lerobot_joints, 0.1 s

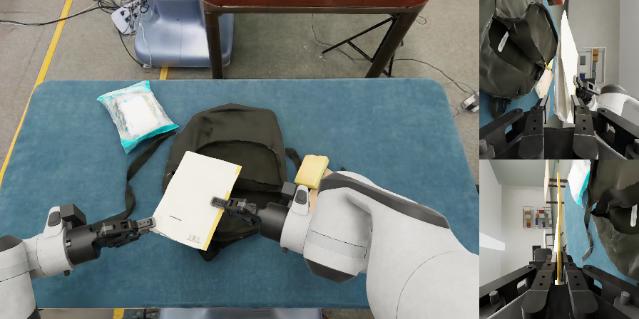R joints 24 0 -9 -160 122 113 -118, 393 33 191, 36 91 -20, -6 -19 -98, 6. L joints 18 2 14 -159 -73 95 27, 347 193 184, 31 -93 -18, 7 -17 98, 28. Camera 221 -17 851, 39 1 -92, -1 -100 -1
{"right_j1.pos": 24.2, "right_j2.pos": -0.3, "right_j3.pos": -9.2, "right_j4.pos": -159.9, "right_j5.pos": 121.7, "right_j6.pos": 113.2, "right_j7.pos": -118.0, "right_grip.pos": 7, "left_j1.pos": 18.4, "left_j2.pos": 2.2, "left_j3.pos": 14.2, "left_j4.pos": -159.4, "left_j5.pos": -73.4, "left_j6.pos": 94.8, "left_j7.pos": 26.5, "left_grip.pos": 33}

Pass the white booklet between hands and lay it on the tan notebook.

{"right_j1.pos": 24.2, "right_j2.pos": -0.3, "right_j3.pos": -9.2, "right_j4.pos": -159.9, "right_j5.pos": 121.6, "right_j6.pos": 113.2, "right_j7.pos": -117.8, "right_grip.pos": 0, "left_j1.pos": 18.4, "left_j2.pos": 2.2, "left_j3.pos": 14.3, "left_j4.pos": -159.4, "left_j5.pos": -73.4, "left_j6.pos": 94.7, "left_j7.pos": 26.9, "left_grip.pos": 45}
